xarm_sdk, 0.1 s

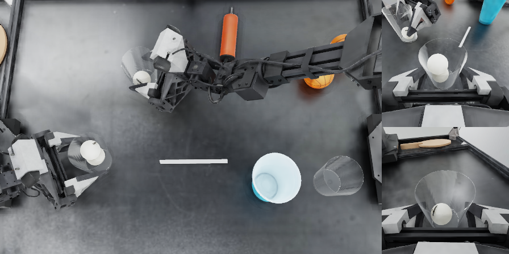R 192 114 43, 28 83 -49, 95 -33 0, 67. L 6 199 45, 39 -82 -43, -90 -43 1, 67. Camera -156 -1 809, 28 1 -96, -1 -100 -1
right.set_servo_cartesian([191.8, 113.9, 43.3, -179.9, -60.8, 70.9])
right.set_gripper_position(708)
left.set_servo_cartesian([6.5, 199.1, 45.3, 178.1, -64.8, -62.8])
left.set_gripper_position(700)

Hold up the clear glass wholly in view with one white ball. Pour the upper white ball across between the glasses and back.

right.set_servo_cartesian([195.8, 114.7, 46.5, -180.7, -61.2, 71.5])
right.set_gripper_position(692)
left.set_servo_cartesian([7.9, 202.1, 44.2, 178.4, -64.6, -62.7])
left.set_gripper_position(672)
